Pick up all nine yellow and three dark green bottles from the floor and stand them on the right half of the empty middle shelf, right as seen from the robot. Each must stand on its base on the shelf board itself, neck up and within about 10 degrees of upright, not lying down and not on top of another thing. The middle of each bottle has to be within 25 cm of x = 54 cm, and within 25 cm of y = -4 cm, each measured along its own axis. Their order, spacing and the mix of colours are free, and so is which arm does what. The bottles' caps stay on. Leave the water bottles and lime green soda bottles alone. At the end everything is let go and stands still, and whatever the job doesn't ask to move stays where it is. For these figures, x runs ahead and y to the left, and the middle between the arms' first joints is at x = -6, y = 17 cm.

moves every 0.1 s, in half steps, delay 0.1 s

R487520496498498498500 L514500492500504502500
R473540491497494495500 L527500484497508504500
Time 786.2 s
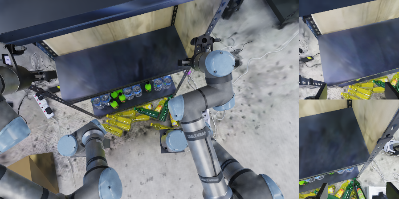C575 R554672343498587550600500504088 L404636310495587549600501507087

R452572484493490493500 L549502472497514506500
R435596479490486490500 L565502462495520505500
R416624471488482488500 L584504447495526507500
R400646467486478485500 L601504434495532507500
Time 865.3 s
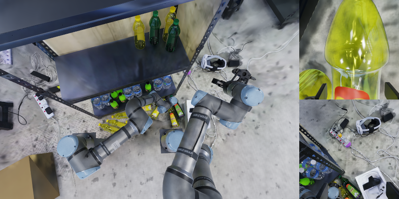C575 R607712327507587549591514462087 L527913332461592494579530447087

L498504500502500500460
L500502500500500500460
hold
L500502500500500500460
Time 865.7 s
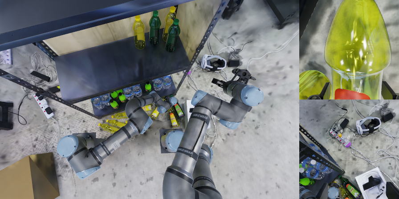C575 R607712327507587549591514462087 L527914332461592495579530447074

L500500500500500500460
L500500500500500500460
L500500500500500500460
hold
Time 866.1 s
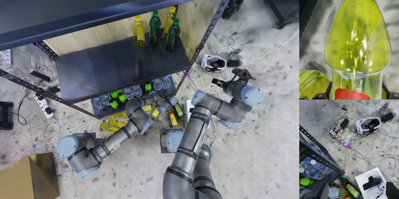C575 R607712327507587549591514462087 L527914332461592495579530447068

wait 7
L505484497
L509466493
L516436489
L527408484
L531372483504500499490
L532348481507500497490
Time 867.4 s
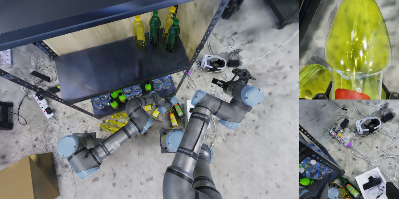C575 R607712327507587549591514462087 L527909330461592494579531447068

L524320480513498494490
L516298478517496493490
L506282479522496490490
L499272480526494488490
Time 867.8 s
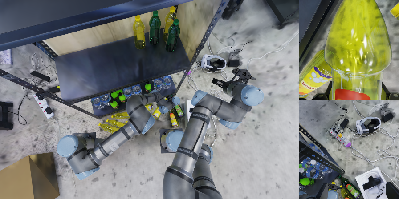C575 R607712327507587549591514462087 L530889328462593498580531449068

L491266480529494487490
L485264481531494487490
L481264481533492485490
L477264482533492485490
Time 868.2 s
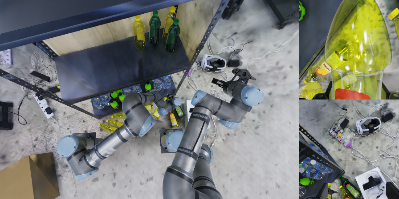C575 R607712327507587549591514462087 L529863326467594507583533455068

L472266483535492484490
L470266485535492484490
L468266486538492482490
L466266488538492482490
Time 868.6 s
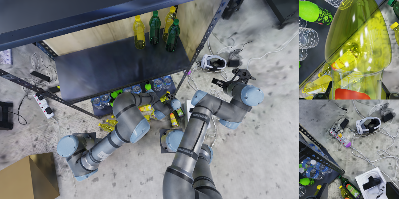C575 R607712327507587549591514462087 L526835324472594519586534462068

L463266490538492482490
L461266489538492482490
L459266493540492482490
L458266495540492482490
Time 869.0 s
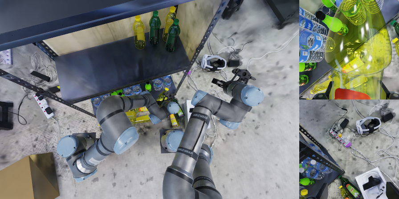C575 R607712327507587549591514462087 L522808322477592533590533470068

L456266498542490483490
L453268502542490483490
L450268508542488481490
L447270513542488481490
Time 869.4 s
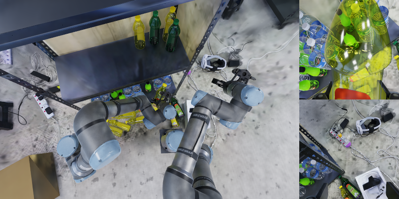C575 R607712327507587549591514462087 L516780322482586547593531479068

L442270520544486481490
L438272528544486481490
L435274538546484481490
L429276545546484481490
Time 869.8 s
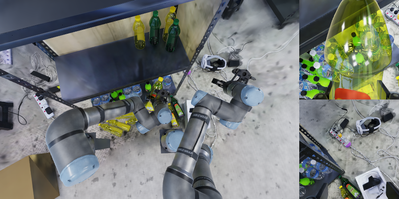C575 R607712327507587549591514462087 L510754325485578561596526489068

L423282558548482482490
L417286569550482482490
L410298586552480482490
L404308601554478483490
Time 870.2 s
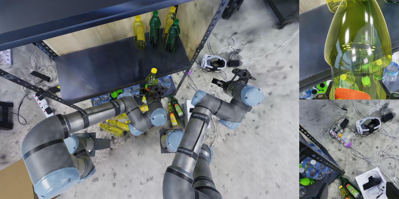C575 R607712327507587549591514462087 L501728331486566574598520501068

L396334624556474483490
L388358645558472483490
L385400665555472485490
L382434679555472487490
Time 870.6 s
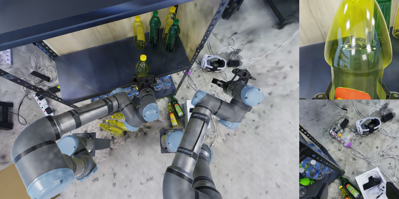C575 R607712327507587549591514462087 L490708346482549585598511514068

L388472682546474492490
L394496683542476493490
L408508669531482495490
L423516655523486498490
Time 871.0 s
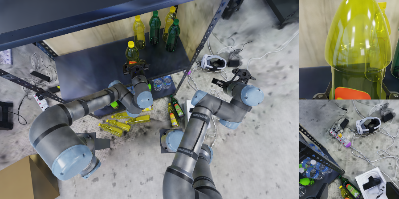C575 R607712327507587549591514462087 L477703368475532591597503526068

L441514632513492498490
L454510614506496499490
L468504580
L481500552
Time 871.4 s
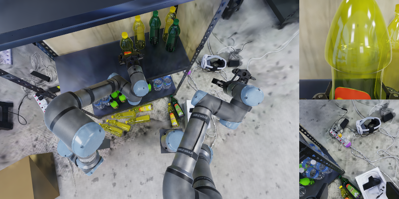C575 R607712327507587549591514462087 L469705384471527592595500530068

L489498529
L494496513
L497496508
L497496504
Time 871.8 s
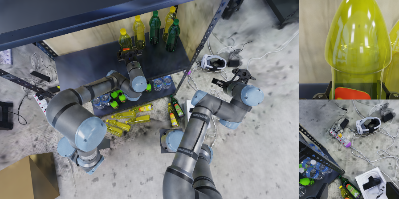C575 R607712327507587549591514462087 L468706389471527592595500530068

L500496502
hold
hold
hold
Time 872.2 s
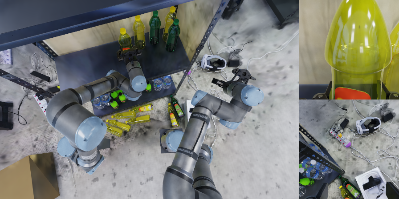C575 R607712327507587549591514462087 L467705389471526592595500530068

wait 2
L495502515
L491502531
L486506548
L482510560
L479512565
L479514565
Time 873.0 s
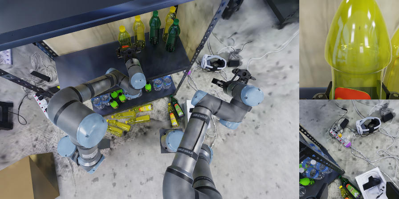C575 R607712327507587549591514462087 L466706394471526592595500530068

L479516563
L482518560
L483518554
L483520550
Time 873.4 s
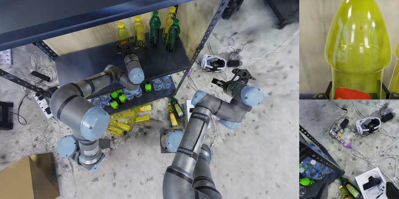C575 R607712327507587549591514462087 L464707402471526592595500530068

L487520542
L487520538
L490520533
L491520527
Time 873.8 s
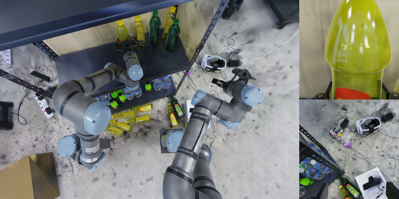C575 R607712327507587549591514462087 L462710407471526592595500530068

L493520519
L496518511
L497514506500500498514
L499510504500500498513
